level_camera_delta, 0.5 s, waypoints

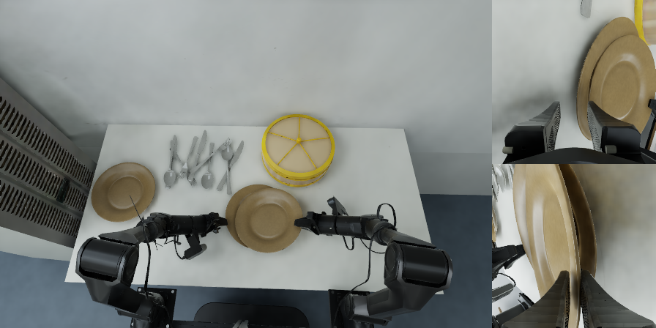R 156 924 231, -77 60 20, 57 80 -20, 6. L -104 953 234, 69 70 18, 67 -72 19, 32. Camera 990, -2 90 43, 100 2 0

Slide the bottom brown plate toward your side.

R508425493501498503494 L500500501500500500501
